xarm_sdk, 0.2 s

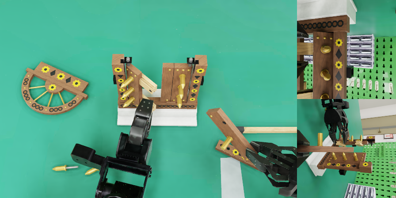R 416 -162 145, 59 76 -27, 79 -62 0, 12. L 541 63 99, 97 -24 0, 0 0 100, 40. Camera 140 55 832, 50 0 -86, 1 -100 0
right.set_servo_cartesian([416.3, -161.6, 145.4, -179.8, -74.6, 51.7])
right.set_gripper_position(99)
left.set_servo_cartesian([540.6, 63.1, 99.1, 90.2, -0.2, 76.3])
left.set_gripper_position(324)

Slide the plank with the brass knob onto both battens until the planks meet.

right.set_servo_cartesian([416.5, -161.6, 145.3, -179.8, -74.5, 51.7])
right.set_gripper_position(0)
left.set_servo_cartesian([524.9, 67.6, 97.3, 90.4, -0.3, 76.3])
left.set_gripper_position(328)
